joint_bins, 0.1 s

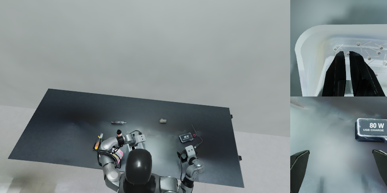R joints -7 -22 -41 -29 -15 51 81, 238 -275 107, 72 32 -62, 40 -92 -2, 82. L joints -87 42 -86 7 -67 58 -12, 284 57 15, 9 -22 -97, -93 -36 -1, 7. Camera -98 -9 1217, 57 2 -82, 7 -100 2

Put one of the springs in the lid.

128 128 128 128 128 128 128 255 120 133 132 121 121 137 128 6
